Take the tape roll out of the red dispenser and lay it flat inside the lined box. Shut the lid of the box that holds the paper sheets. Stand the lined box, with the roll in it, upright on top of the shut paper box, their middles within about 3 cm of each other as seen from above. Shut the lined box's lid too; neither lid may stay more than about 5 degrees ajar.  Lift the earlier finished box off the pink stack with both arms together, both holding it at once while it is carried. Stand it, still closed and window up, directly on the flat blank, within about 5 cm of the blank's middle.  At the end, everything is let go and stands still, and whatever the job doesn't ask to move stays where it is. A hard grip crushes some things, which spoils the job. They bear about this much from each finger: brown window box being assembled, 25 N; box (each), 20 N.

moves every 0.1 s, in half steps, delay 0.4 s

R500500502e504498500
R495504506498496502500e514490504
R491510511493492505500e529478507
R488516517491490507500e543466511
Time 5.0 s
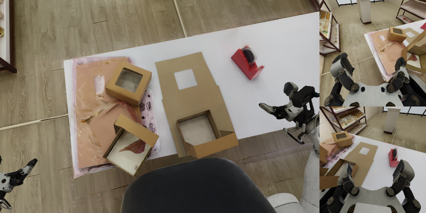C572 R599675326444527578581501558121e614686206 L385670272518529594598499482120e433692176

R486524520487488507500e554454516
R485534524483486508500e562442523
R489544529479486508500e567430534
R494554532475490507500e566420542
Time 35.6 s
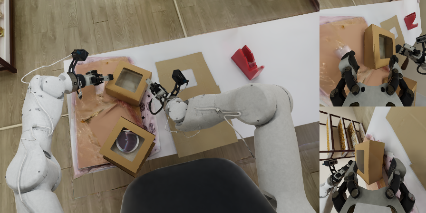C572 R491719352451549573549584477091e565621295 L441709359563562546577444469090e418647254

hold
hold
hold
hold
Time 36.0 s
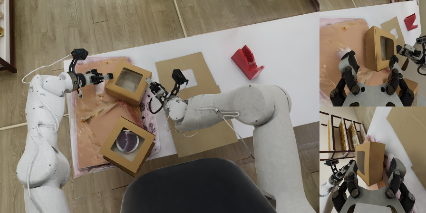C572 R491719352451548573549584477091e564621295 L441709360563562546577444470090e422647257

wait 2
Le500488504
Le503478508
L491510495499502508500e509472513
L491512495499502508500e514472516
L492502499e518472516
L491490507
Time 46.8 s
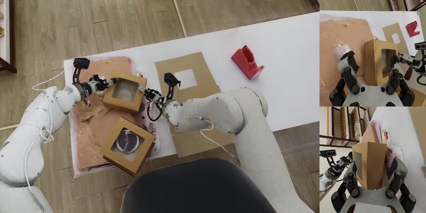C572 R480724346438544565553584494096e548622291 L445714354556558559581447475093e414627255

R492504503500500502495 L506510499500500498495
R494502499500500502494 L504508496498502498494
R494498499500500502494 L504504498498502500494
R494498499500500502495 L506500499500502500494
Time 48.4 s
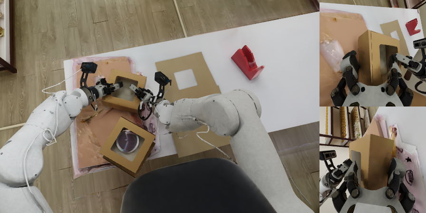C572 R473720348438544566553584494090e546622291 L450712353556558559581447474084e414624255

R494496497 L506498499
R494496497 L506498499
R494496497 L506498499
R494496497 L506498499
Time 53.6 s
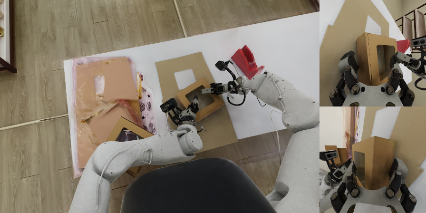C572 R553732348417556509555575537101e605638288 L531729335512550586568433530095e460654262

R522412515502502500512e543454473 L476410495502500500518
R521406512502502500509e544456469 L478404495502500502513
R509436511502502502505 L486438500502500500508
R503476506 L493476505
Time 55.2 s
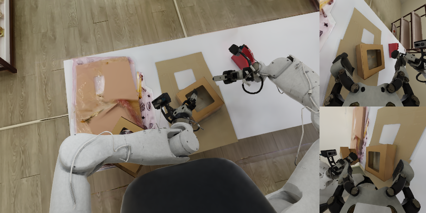C572 R560708352417556510555575537119e615627282 L524705332512550586568433530120e446642265

hold
hold
hold
hold
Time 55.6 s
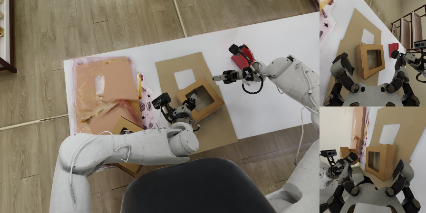C572 R560708352417556510555575537119e615627282 L523705332512550586568433530120e446642265

hold
hold
hold
hold
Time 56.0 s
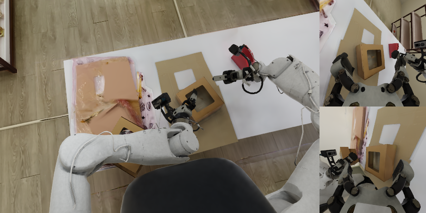C572 R560708352417556510555575537119e615627282 L523705332512550586568433530120e446642265

hold
hold
hold
hold
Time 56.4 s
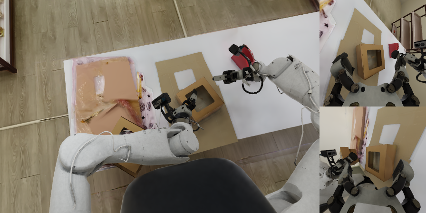C572 R560708352417556510555575537119e615627282 L523705332512550586568433530120e446642265

done
